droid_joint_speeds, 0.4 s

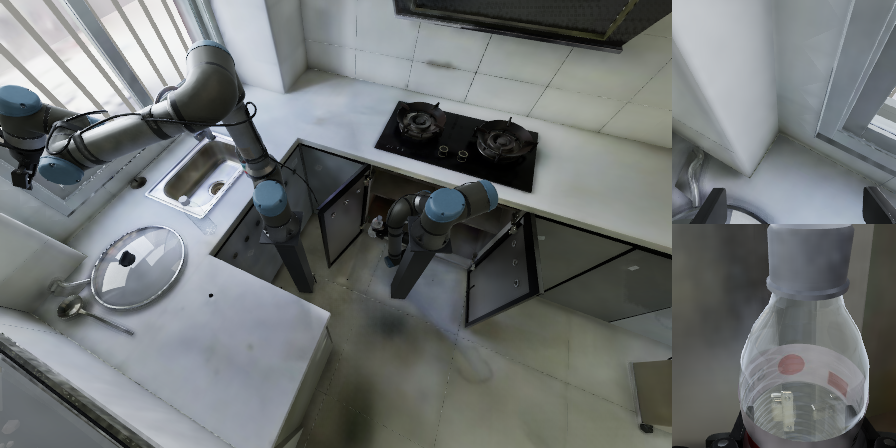R joints -65 -235 -51 83 118 -8, 355 -145 173, 55 78 -32, 81 -59 -5, 63. L joints 20 -95 -95 -41 85 7, -77 987 1101, -11 63 -77, 98 18 0, 88. Camera -551 0 1698, 51 7 -86, 7 -100 -4

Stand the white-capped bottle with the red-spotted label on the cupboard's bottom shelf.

[0.11, 0.01, 0.25, -0.37, -0.71, 0.30, 0.73, 0.00, 0.00, 0.00, 0.00, 0.00, 0.00, 0.00]
